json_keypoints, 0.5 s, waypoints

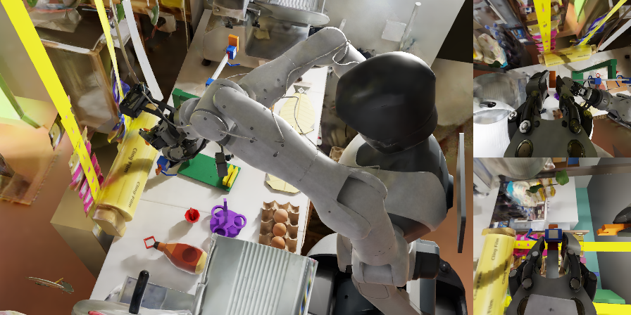R 566 141 370, 50 87 -2, 3 0 100, 34. L 578 172 515, 70 -10 -71, -13 -99 0, 12. Camera 239 700 1335, 14 -53 -84, -97 -26 1
{"right": {"points": [506.3, 36.7, 372.4, 565.1, 140.7, 343.6, 566.6, 140.9, 397.2]}, "left": {"points": [494.1, 183.3, 600.2, 575.6, 155.7, 515.1, 580.0, 187.7, 515.0]}}

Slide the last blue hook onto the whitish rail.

{"right": {"points": [505.6, 29.0, 371.8, 564.7, 133.1, 350.0, 565.7, 133.2, 390.1]}, "left": {"points": [494.0, 183.4, 600.5, 576.4, 161.9, 515.3, 579.1, 181.7, 515.3]}}
